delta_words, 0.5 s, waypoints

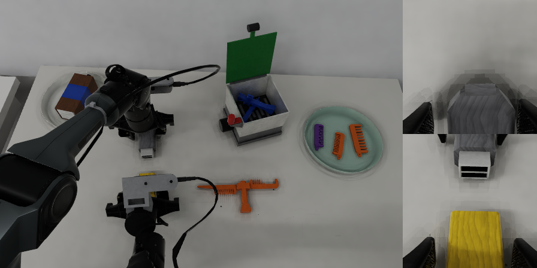R -121 669 252, -6 59 81, 100 -1 8, 55. L -135 669 392, -1 99 12, 100 0 7, 60. Camera 688, 0 86 51, 100 0 0

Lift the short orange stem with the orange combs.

R right 44 up 102 away 7 tipnear 5 cw 2 tipleft 11 open 1 L up 49 tipaway 2 tipright 1 open 1
